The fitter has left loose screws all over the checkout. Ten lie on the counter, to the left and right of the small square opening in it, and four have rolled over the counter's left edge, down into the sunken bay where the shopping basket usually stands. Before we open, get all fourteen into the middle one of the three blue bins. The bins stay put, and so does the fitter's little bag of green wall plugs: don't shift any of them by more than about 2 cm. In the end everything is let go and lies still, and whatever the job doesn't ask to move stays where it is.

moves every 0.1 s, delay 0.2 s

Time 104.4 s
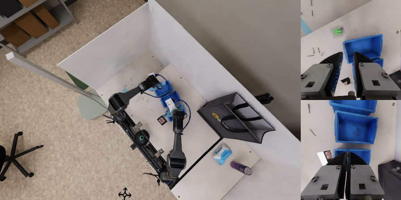C579 R545754287503595530589484543003 L510755327511599510596487525030

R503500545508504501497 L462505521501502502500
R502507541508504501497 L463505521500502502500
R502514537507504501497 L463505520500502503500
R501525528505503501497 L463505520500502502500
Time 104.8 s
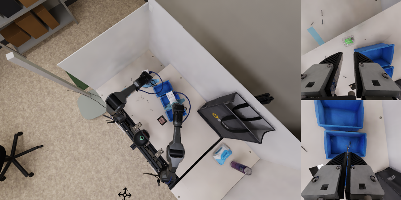C579 R546756303504592538591481538003 L495758334506599509597492522030

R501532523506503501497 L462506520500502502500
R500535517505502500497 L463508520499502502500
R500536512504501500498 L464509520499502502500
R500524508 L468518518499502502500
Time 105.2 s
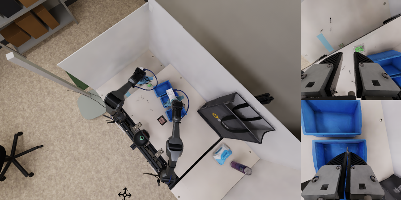C579 R547767308504591541592480535003 L483760341503600508598495519030

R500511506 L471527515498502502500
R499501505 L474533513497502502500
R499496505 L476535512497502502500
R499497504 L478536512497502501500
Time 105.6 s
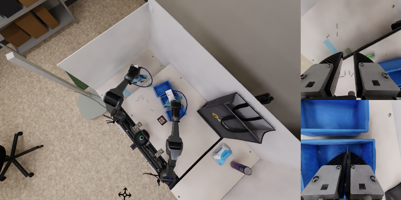C579 R547773309504591541592481535003 L474767345501600507599498517030

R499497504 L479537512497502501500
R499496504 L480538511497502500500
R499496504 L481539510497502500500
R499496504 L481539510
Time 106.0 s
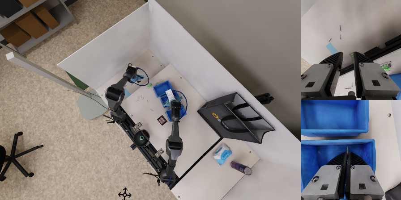C579 R547773309504591541592480535003 L467779348499600503599501513030

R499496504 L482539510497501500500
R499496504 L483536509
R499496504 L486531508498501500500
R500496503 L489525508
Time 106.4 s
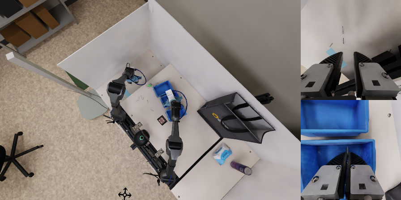C579 R547773309504591541592480535003 L460794351498600499600502509030

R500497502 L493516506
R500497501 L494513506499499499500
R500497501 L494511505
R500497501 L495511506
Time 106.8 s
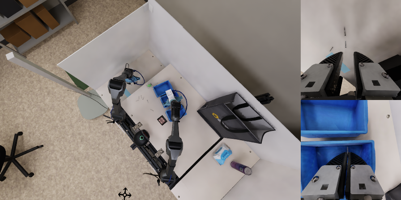C579 R547773310504591542592480534003 L457800352498600498600503507030

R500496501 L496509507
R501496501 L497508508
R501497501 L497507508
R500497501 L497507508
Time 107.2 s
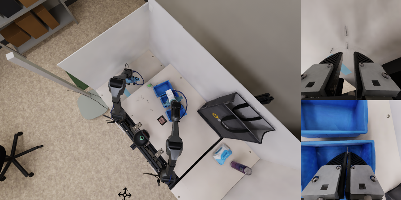C579 R547773310504591542592480534003 L456804352498600497600503507030

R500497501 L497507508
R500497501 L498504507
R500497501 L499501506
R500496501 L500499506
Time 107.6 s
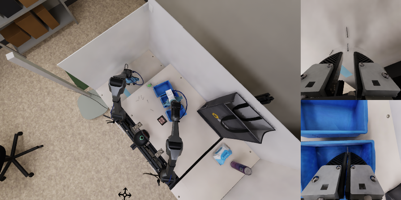C579 R547773310504591542592480534003 L455806352498600497600502507030

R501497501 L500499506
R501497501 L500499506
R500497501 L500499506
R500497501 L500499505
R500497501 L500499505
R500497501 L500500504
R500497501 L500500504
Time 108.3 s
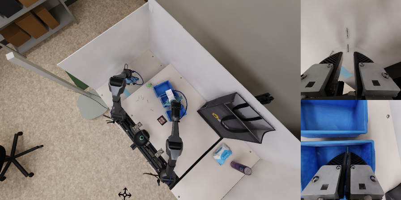C579 R547773310504591542592480534003 L455806353498600497600502507030

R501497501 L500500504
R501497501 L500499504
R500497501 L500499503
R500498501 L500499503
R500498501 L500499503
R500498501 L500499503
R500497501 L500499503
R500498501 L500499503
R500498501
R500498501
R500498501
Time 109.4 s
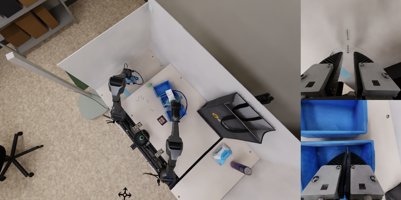C579 R547772310504591542592480534003 L455806354499600498600501509030

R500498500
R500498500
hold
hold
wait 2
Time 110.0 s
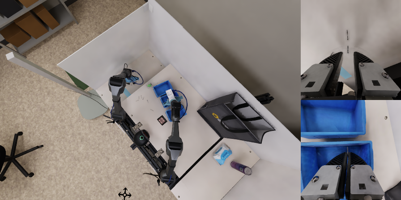C579 R547772310504590543592479534003 L455806354499600498600501509030

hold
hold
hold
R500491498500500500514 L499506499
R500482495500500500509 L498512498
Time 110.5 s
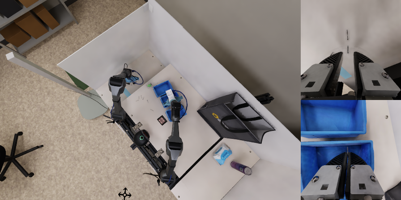C579 R547772310504590543592479534005 L455806354499600498600501509030

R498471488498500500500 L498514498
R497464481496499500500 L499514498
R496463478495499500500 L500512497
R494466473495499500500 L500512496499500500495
